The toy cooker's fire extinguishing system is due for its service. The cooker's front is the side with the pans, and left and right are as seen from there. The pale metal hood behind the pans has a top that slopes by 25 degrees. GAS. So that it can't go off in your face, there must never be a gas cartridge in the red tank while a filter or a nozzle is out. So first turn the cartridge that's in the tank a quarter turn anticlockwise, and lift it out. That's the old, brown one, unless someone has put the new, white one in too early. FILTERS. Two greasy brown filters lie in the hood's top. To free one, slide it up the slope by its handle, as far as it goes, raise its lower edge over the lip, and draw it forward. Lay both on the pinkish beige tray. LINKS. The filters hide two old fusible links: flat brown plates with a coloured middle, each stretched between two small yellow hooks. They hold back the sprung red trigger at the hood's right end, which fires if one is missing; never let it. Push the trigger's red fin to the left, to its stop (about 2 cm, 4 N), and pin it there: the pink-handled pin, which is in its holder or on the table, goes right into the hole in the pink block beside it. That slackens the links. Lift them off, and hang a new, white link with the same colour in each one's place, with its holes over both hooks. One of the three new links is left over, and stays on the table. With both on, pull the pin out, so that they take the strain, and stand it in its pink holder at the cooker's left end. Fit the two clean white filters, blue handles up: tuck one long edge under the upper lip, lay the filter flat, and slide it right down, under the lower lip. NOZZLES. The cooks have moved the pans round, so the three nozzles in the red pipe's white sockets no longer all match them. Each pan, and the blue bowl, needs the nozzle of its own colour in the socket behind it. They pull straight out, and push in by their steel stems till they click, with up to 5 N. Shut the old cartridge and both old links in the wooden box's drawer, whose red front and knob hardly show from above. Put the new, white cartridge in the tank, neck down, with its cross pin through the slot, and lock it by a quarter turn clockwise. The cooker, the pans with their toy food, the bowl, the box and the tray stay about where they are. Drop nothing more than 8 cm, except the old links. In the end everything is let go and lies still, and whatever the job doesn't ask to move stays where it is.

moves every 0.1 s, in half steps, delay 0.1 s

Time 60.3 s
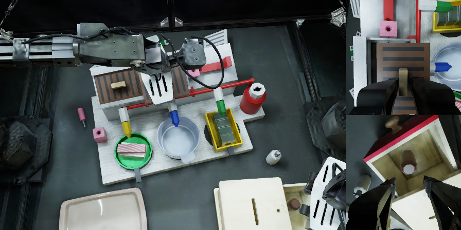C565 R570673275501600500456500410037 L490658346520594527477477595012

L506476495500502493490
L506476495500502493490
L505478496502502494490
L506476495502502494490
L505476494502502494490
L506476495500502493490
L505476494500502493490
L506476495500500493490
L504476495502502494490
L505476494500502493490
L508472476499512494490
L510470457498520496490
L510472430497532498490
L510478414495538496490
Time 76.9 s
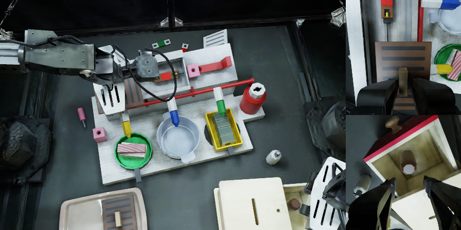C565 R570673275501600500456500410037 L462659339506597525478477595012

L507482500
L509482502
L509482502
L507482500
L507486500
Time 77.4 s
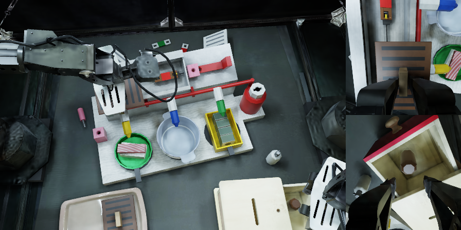C565 R570673275501600500456500410037 L462658339507597525477477595012

L504488501
L504488501
L504488501
L504488501
L504488501
L504488501
L504488501
L504488501
L506488499
L504490501
L505484484501510498490
L504478465498520499490
L498482440496532499490
L491488426494540501490
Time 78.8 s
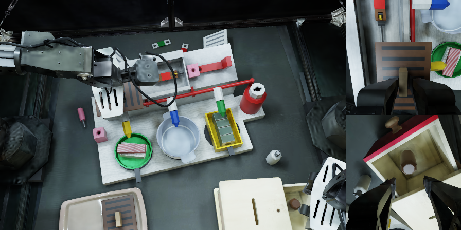C565 R570673275501600500456500410037 L462656334509597523487478597012

L483500420494544501490
L474512418495544504490
L483510447496528502490
L481514448496528502490
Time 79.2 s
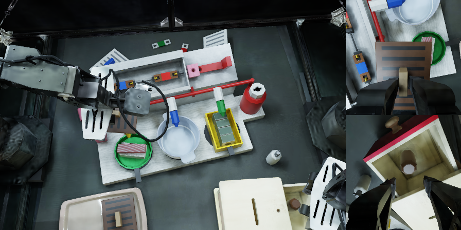C565 R570673275501600500456500410037 L460657321513598517511482598012

L476520442495534504490
L482516451496528502490
L481518445496530502490
L478524440495534504490
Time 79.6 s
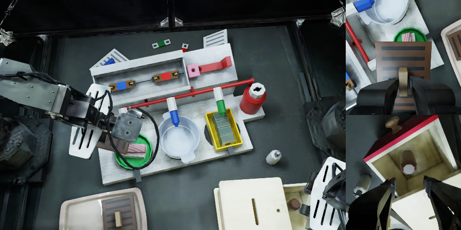C565 R570673275501600500456500410037 L456660311514598512530485594012

L481520453496526502490
L480522447496530502490
L476526442495534504490
L479520454496526505490
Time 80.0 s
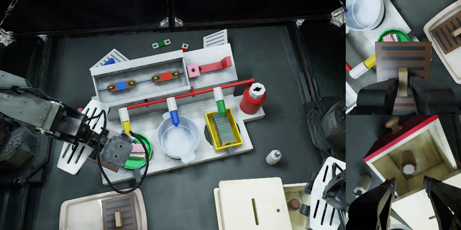C565 R570673275501600500456500410037 L454663303514599507545487588012

L476522449496530505490
L475528443495534504490
L479524454496528502490
L479526449496530502490
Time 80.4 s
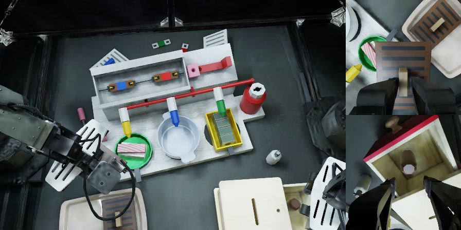C565 R570673275501600500456500410037 L450667293513599502562490578012

L475532443495536504490
L479528454496528505490
L478532453496528505490
L475538446496534505490
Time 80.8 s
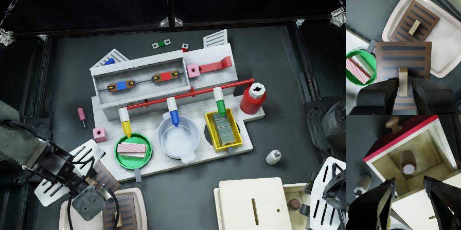C565 R570673275501600500456500410037 L447671284512599496575493566012

L480532457496526505490
L476534452498530506490
L474542448498534506490
L476534459498528506490
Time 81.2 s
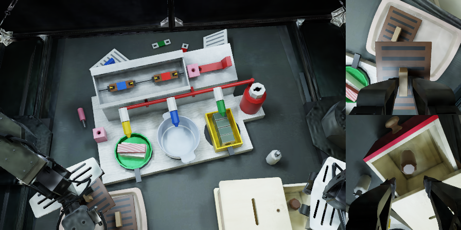C565 R570673275501600500456500410037 L445676277510599493585495552012

L476536459496528505490
L479540461496526505490
L479538461496526505490
L478536466496524505490
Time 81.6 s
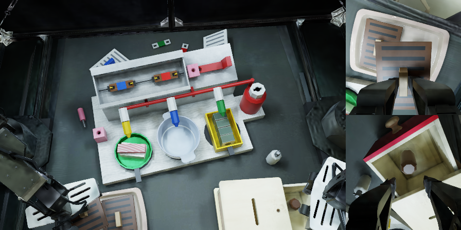C565 R570673275501600500456500410037 L442681269506599488593498536012

L484534475499520504490
L486532482499516504490
L486526485499514504490
L487522488498512503490
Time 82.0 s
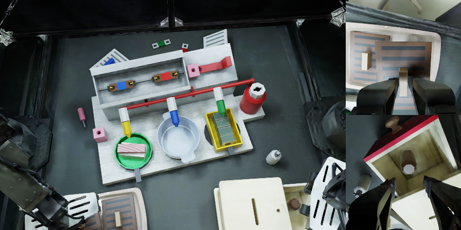C565 R570673275501600500456500410037 L440685265504599487596499527012

L489518492499510502490
L489520494500508503490
L490522497500510503490
L491524496500510503490
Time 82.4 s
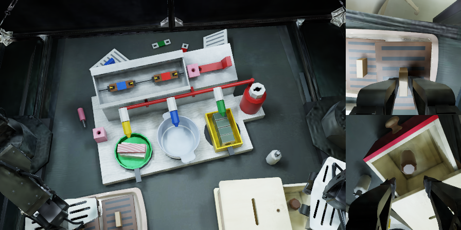C565 R570673275501600500456500410037 L440687264503599486597500522012

L491520498500508503490
L491514498
L492510501
L492508501
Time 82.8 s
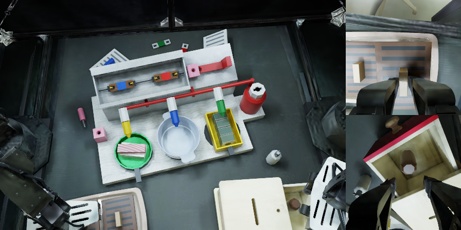C565 R570673275501600500456500410037 L440689263503599486598500520012

L492508501
L490508503
L492508504
L493508502
L492508501
L493508502
L493508502
L493508502
L493506502
L490508503
L494504501
L494504501
L494504501
L494504501
L497504500
L494504501
L494504501
L497504500
L496504502
L494504501
L496504502
L494516501
L494530501
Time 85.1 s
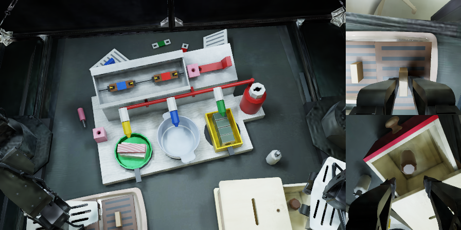C565 R570673275501600500456500410037 L439690263502599486598501519012

L494540501
L496542499
L494536501
L494532501
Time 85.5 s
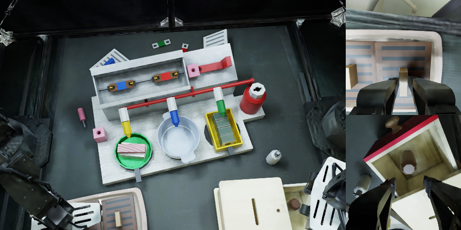C565 R570673275501600500456500410037 L439696263502599486598501519012

L495520504500500503517
L496512502500500503517
L494506501500500503514
L496504502
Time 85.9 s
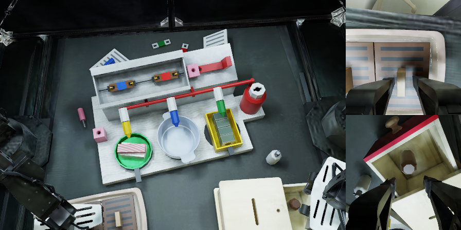C565 R570673275501600500456500410037 L439698263502599486598501519028

L495504504
L498504503
L495504504
L498488503
L495472504
L498458503
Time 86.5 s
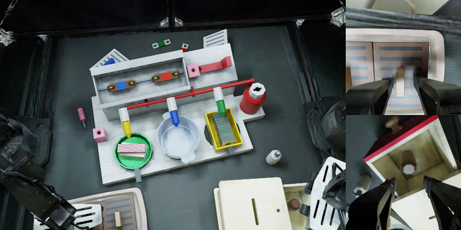C565 R570673275501600500456500410037 L438697264500599487598503519028

L504448498
L501436506499498502500
L497428518499496504500
L491416546500494507500
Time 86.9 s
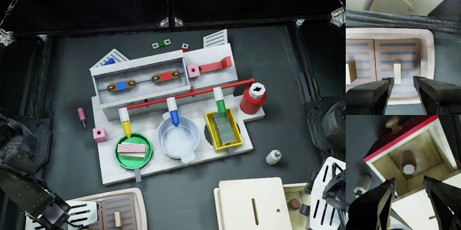C565 R570673275501600500456500410037 L436688265498599487598505518029

L485408566499492512500
L478410581495492514509
L474416588492492514509
L474434583489492512505
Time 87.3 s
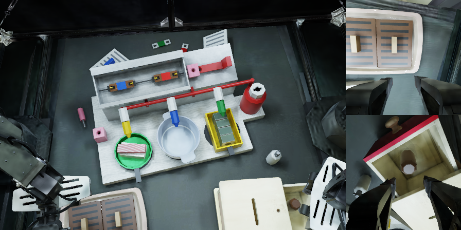C565 R570673275501600500456500410037 L433673279491599486597512522037

L474452578489494512500
L473464572490494510500
L471474571487494510500
L470480573486494509500
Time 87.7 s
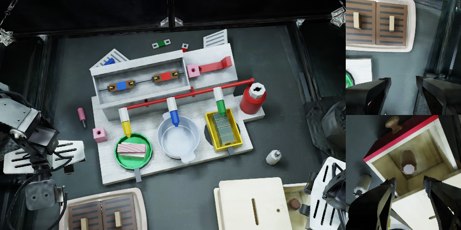C565 R570673275501600500456500410037 L429666292487597479596518523037

L470484575484492508500
L470490575484492505500
L470496575482492504500
L472500574480492503500
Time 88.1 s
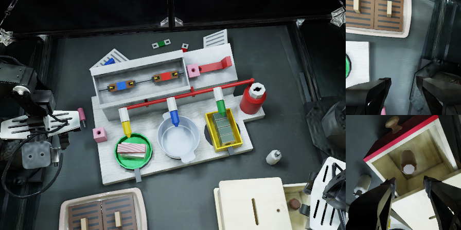C565 R570673275501600500456500410037 L425663306487594470595521523037

L474508573480492500500
L476516572478492499500
L475522569478490499500
L479530567478490496500
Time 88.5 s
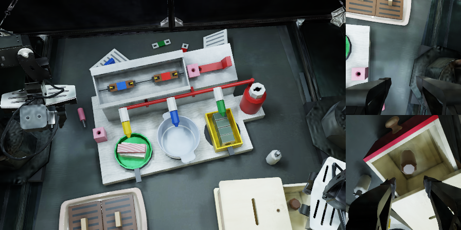C565 R570673275501600500456500410037 L420665322491591458595520525037

L483536565478490493500
L483540562477490490500
L488550556478490489500
L493558552478488486500
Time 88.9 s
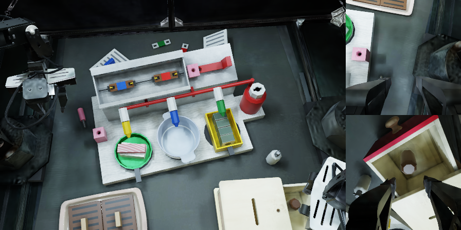C565 R570673275501600500456500410037 L418671333499586450595517527037

L497560548479488484500
L497540528486490489500
L499538514487492490500
L506540509488494489500
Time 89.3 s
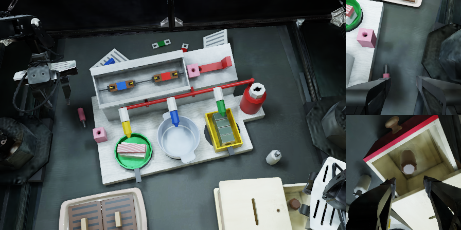C565 R570673275501600500456500410037 L418679340508582444595511530037

L506540509488492489500
L504534505490494490500
L503528502492494491500
L503522500492496494500
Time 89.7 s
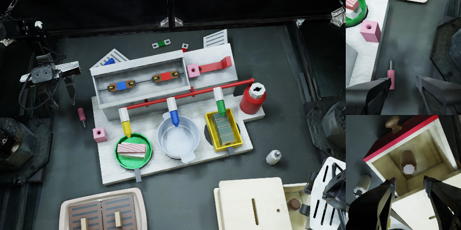C565 R570673275501600500456500410037 L419685343515580442595505532037

L501518498494496495500
L501516496494496495500
L500518493492496494500
L503518492492496494500
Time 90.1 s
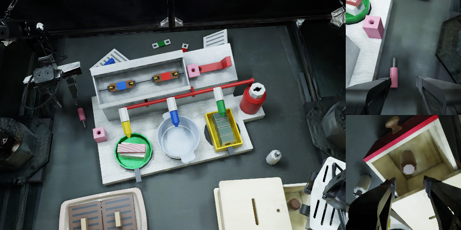C565 R570673275501600500456500410037 L420689344519578441594502534037

L503516492494496495500
L502510491494496498500
L498504489493498500500
L496502489
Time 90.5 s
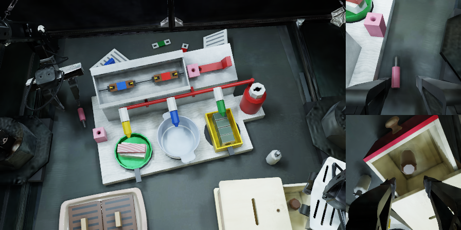C565 R570673275501600500456500410037 L421690344521578441594501535037

L497500490
L496500489
L496500489
L497500490
L497500488
L496500489
L496500489
L497500490
L497500490
L497500490
L497500490
L497500490
R498490513496508499464 L506510489
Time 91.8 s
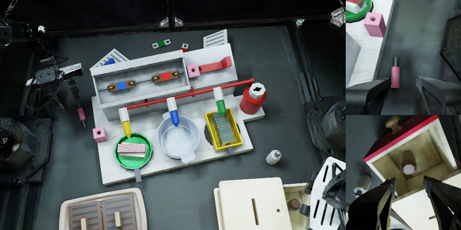C565 R570673275501600500456500410037 L421690344521577440594501535037

R498480526493518500464 L516520489
R496468545488532499478 L518528493
R498462556486540499500 L516530492497500500500
R496460562483542500500 L512532494
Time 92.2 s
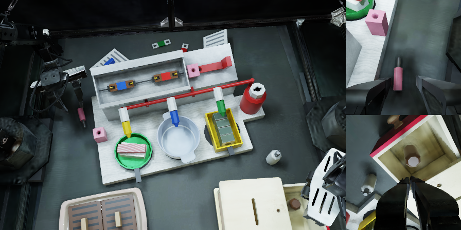C565 R569667280500600494443495418000 L423694344522576439593502536037

R497464563483542500500 L510532493
R498466566484544498500 L508528493
R498468566484544498500 L503524492
R496470568484544498500 L500520493
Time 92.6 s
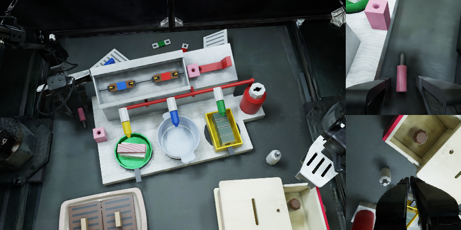C565 R568660292496599484424486436000 L425699344522576439593502536037

R495472566484544498500 L500518493
R495476566482544497500 L499516494
R494478568482542497500 L502516494
R494480568481542498500 L499512492498502499463
